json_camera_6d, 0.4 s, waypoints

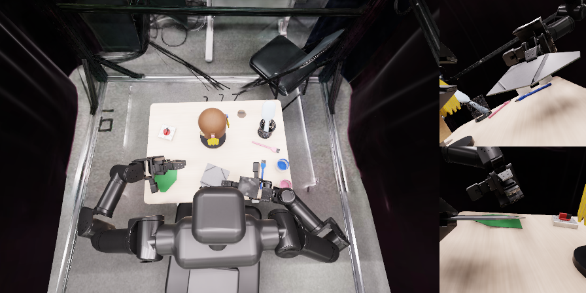R 22 184 1166, -94 -11 33, 29 26 92, 2. L -184 88 1167, 99 -8 7, -8 -18 98, 25. Camera 1270, 1 -33 -94
{"right": {"position": [0.022, 0.184, 1.166], "rotation": [0.190, -0.959, 0.209, 0.293, 0.259, 0.920], "gripper": 0.002}, "left": {"position": [-0.184, 0.088, 1.167], "rotation": [0.070, 0.981, 0.183, -0.080, -0.178, 0.981], "gripper": 0.025}}

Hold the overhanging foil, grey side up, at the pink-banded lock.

{"right": {"position": [0.002, 0.116, 1.164], "rotation": [-0.055, -0.998, -0.023, 0.072, -0.027, 0.997], "gripper": 0.000}, "left": {"position": [-0.184, 0.088, 1.167], "rotation": [0.070, 0.981, 0.183, -0.081, -0.177, 0.981], "gripper": 0.024}}
